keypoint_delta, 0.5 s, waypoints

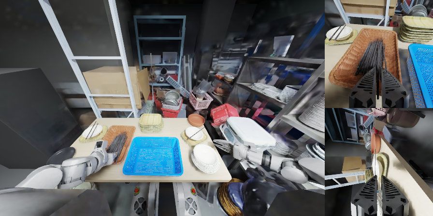R 399 589 430, -63 35 69, 23 94 -27, 14. L -335 617 354, -9 78 62, 99 0 14, 16. Base. Camera 683, 0 55 84, 100 0 0

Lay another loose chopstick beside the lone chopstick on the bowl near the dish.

R501499501497497500499506497 L499506509484501498516501502 B500500500
